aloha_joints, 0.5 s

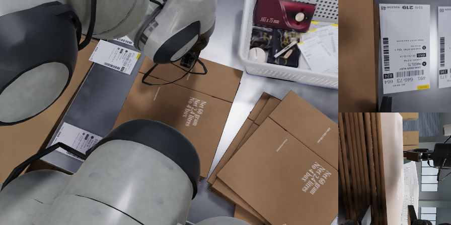R joints 69 43 26 -140 -84 77 92, 216 44 68, 99 -10 -7, 7 -2 100, 45. L joints -38 25 15 -129 -1 165 -115, 550 69 61, 23 2 -97, 97 1 23, 0. Camera 68 -68 852, 35 16 -92, 38 -92 -1
[-0.656, 0.433, 0.257, -2.253, -0.015, 2.879, -2.002, 0.00, 1.211, 0.752, 0.454, -2.435, -1.474, 1.339, 1.604, 0.51]

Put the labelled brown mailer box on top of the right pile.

[-0.680, 0.426, 0.269, -2.254, -0.012, 2.904, -2.039, 0.00, 1.210, 0.752, 0.454, -2.430, -1.484, 1.348, 1.585, 0.51]
